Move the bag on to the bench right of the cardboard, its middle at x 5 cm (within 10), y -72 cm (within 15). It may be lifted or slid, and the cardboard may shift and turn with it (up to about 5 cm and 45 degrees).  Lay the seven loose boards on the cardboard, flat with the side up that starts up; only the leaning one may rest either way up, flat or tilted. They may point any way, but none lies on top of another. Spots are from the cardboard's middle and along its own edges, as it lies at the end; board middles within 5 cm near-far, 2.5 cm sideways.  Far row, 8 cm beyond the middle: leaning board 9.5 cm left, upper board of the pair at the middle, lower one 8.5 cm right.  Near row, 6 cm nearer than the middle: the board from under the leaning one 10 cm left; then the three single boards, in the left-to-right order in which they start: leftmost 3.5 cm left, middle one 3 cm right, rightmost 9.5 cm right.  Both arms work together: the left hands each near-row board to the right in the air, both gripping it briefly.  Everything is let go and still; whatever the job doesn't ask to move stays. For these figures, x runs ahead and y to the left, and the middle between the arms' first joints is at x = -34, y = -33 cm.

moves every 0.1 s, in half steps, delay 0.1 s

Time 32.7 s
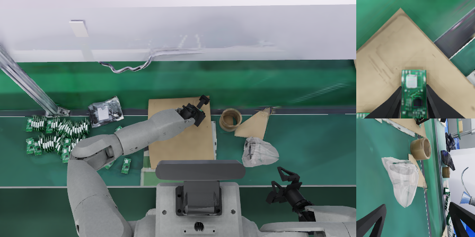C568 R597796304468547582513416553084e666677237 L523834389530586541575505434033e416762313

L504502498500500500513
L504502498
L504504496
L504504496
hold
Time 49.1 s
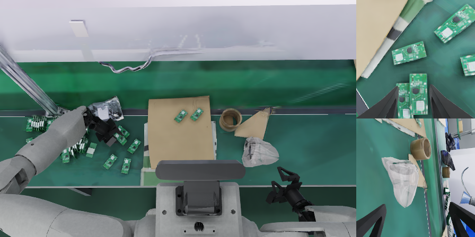C568 R597796304468547582513416553084e666677237 L429823354554582481430532436042e359726279

L500516498
L502518500
L506518500
L504518500
L502514498
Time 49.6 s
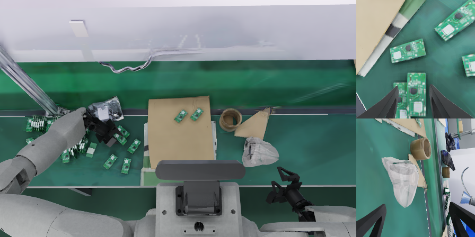C568 R597796304468547582513416553084e666677237 L429826355555582482431533436042e359727279

L500510498
L500504496
L500504498
L500504498
L500502496
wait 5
L502514502498500500500
L506528504496500500500
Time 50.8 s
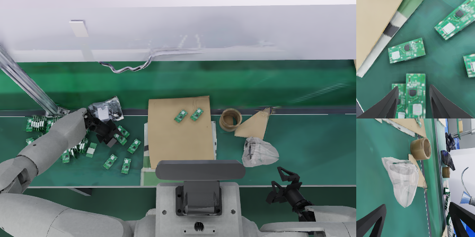C568 R597796304468547582513416553084e666677237 L429828355555582482431532436042e360728280

L510534504
L512532502
L508522502
L502516502
L502508502
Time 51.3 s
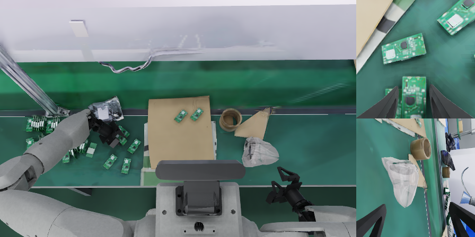C568 R597796304468547582513416553084e666677237 L431834355555581480431532435042e362731282

L500504502
L500504502500500502476
L500502500500500502476
L500502500500500500487
L500502500500500500488
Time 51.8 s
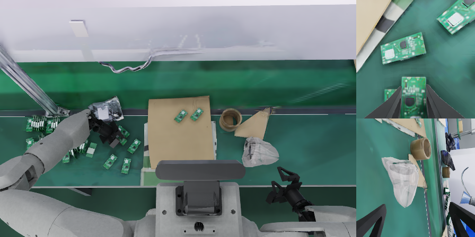C568 R597796304468547582513416553084e666677237 L431834355555581480430532436031e362731282

L500502500500500500488
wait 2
L496484498
L494468496
L500454502
L506442510
L516446520
L522452524
L516472516
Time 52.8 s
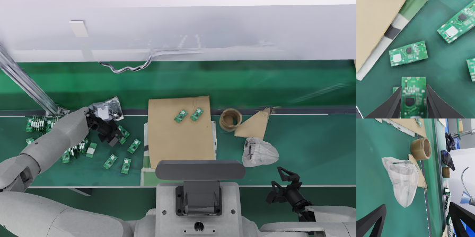C568 R597796304468547582513416553084e666677237 L432826356554582480430530435031e360728281

L508486506
L502492502
L500494502
L500494502
L500494500
L500496502
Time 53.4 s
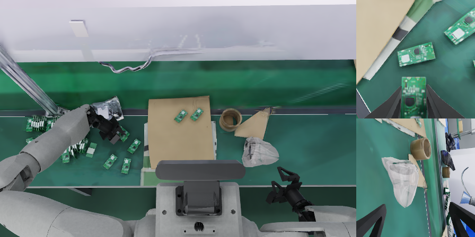C568 R597796304468547582513416553084e666677237 L434824356554581480430531435031e361728282

hold
hold
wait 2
L508500506498492500490
L516500512496482502490
L528500518494472502490
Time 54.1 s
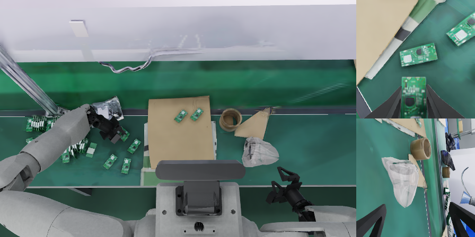C568 R597796304468547582513416553084e666677237 L434824358555582482434529430031e361728282

L538500521492466500490
L546500523492464498490
L548502523492462498490
L544504519492462500490
Re500504484 L544504519490464500490
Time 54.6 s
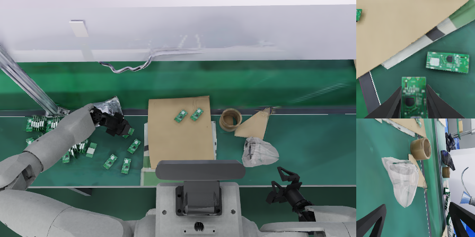C568 R597796304468547582513416553084e666677237 L443823365558581496461524411031e362729284

Re500504484 L544504521490464500490
R498496506 L546504525492462500490
R498494508 L546504521492462500490e512526500
L546504517492464500490e514530500
R500502494 L544510515490464498490
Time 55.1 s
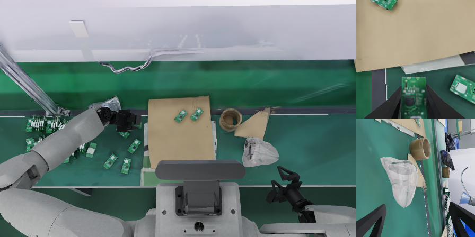C568 R597796305468547583513416552084e666678235 L452822373557581512494518402031e364733285

R500502496 L544512511490464500490
L546510515490462500490
L548504517492464500490
Re500504486 L548502521492464500490
Re500504486 L546504519490464500490
